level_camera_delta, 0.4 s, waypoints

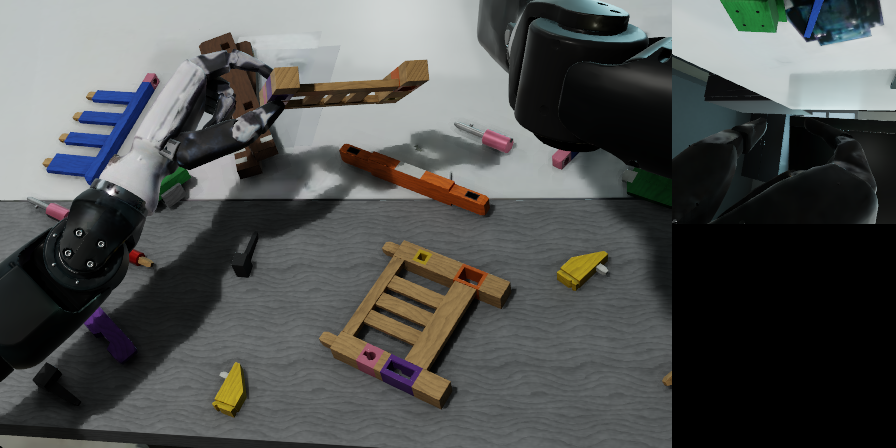R 92 512 577, 60 56 57, -75 13 65, 31, tips 3 87 173, 5 141 185, -7 91 119, -28 92 121, -46 95 119. L -162 551 599, 100 7 6, -2 -46 89, 18, tips 14 107 163, 16 150 169, 22 103 108, 41 105 108, 58 110 105. Camera 720, -15 77 62, 98 19 0

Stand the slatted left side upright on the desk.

R500500500500500500504t500501500i500500500 L490497501520497527482t500500500i500500500
